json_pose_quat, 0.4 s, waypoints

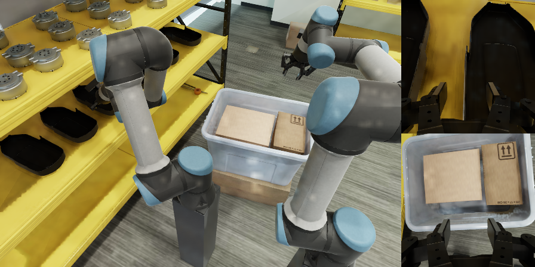R 515 87 292, 21 20 -96, 14 -98 -17, 45. L 167 887 73, 6 69 -72, 100 -1 8, 45. Camera -500 -37 952, 60 32 -73, 47 -88 0
{"right": {"position": [0.515, 0.087, 0.292], "rotation": [0.095, -0.987, -0.058, -0.114], "gripper": 0.045}, "left": {"position": [0.167, 0.887, 0.073], "rotation": [0.236, -0.648, -0.664, -0.289], "gripper": 0.045}}

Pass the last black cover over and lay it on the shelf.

{"left": {"position": [0.168, 0.796, 0.149], "rotation": [0.319, -0.613, -0.620, -0.372]}}
